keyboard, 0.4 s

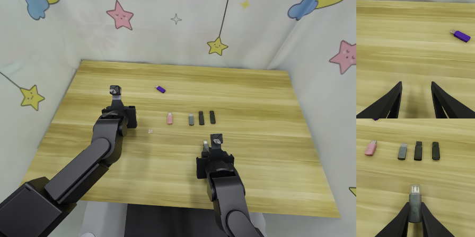R 103 503 158, -6 65 75, 100 -1 9, 17. L -182 497 308, -3 65 76, 100 2 3, 43. Base. Camera 547, 1 88 48, 100 -1 0

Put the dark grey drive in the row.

R> a61 r1 w86 e2 j1 x17 L> a5 r1 s7
